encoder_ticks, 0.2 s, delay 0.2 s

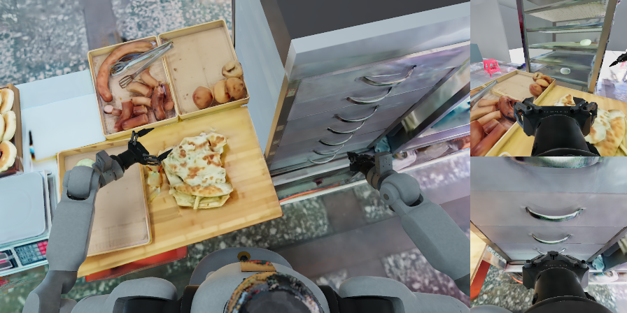R joints -80 14 21 114 76 -35 12, 470 -361 113, 64 16 -75, 25 -97 0, 0. L joints 84 -34 -41 -96 -40 12 47, 503 288 184, 63 -69 -36, -74 -67 0, 102. Camera 91 46 1241, 31 0 -95, -1 -100 0
1136,2211,2292,3347,2911,1651,2182,0,3006,1657,1580,950,1590,2184,2584,102

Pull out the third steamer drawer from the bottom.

1372,2303,2121,3269,2864,1577,2180,0,3006,1658,1580,950,1590,2184,2584,102
